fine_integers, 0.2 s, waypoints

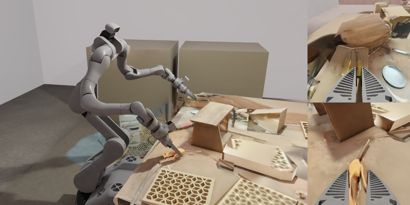R 501 -332 26, 50 34 -79, 56 -83 0, 54. L 568 524 82, 78 -3 -62, -4 -100 1, 14. Base. Camera 616 -1765 867, -17 92 -34, 98 18 0
50056,-33180,2598,-26834,-8208,-9083,5364,56813,52361,8199,28106,-484,13538,1358,0,0,0

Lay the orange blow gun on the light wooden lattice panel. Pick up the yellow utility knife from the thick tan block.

50044,-33051,2488,-26785,-8293,-9078,2014,56806,52339,8193,28107,-486,13544,0,-37,5,0
